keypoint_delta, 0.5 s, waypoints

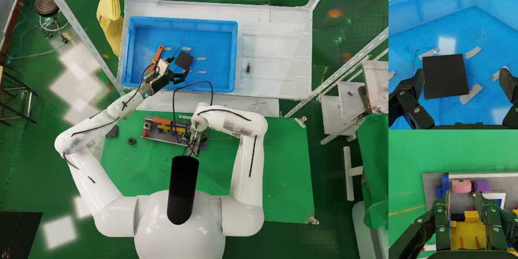R 14 1254 321, -4 100 -2, -98 -4 20, 34. L -53 994 653, 62 28 73, 76 3 -65, 94. Camera 1347, 1 95 30, 100 -1 0

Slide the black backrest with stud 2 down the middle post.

R499500501496500499505501497 L524479535475537524447530501
